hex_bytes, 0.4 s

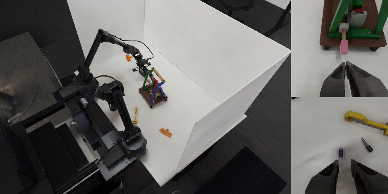R -182 1161 760, 49 86 11, 22 0 -97, 18. L 0 1164 1027, 37 65 -66, -87 -1 -50, 0. Camera 1231, 0 81 58, 100 0 0

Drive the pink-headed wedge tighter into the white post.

8068017FE80A8057F8BCC8097FC7E77FF80981AFFF
